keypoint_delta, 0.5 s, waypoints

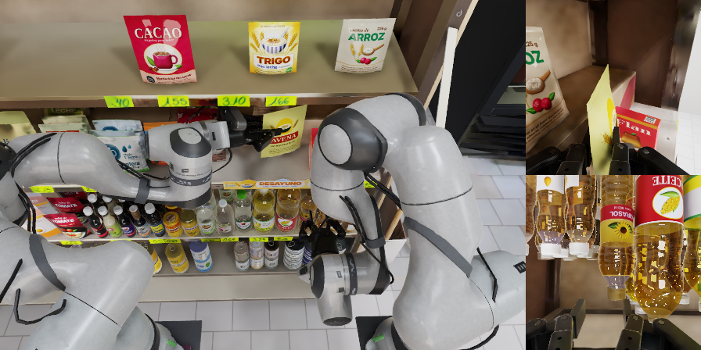R 173 987 595, -2 21 98, -100 1 -2, 45. L 35 738 724, 88 26 41, 42 0 -91, 22. Camera 872, 0 80 61, 100 0 0

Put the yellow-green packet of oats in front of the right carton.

R501501500496502499505501499 L509522503496491514515491475
